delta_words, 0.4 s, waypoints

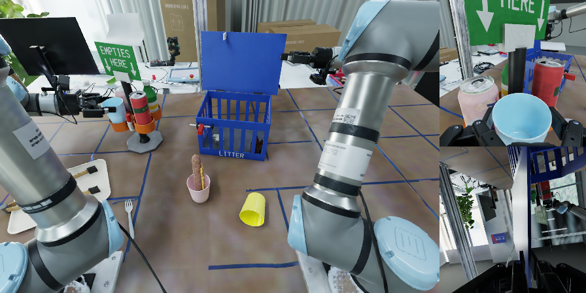R 231 320 833, -100 -2 9, -8 -20 -98, 13. L -398 431 699, 86 28 42, 44 -3 -90, 75. Camera 651, -1 68 73, 100 2 0

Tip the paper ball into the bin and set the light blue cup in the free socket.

R right 0 tipaway 0 close 1 L right 1 down 11 tipaway 0 close 40
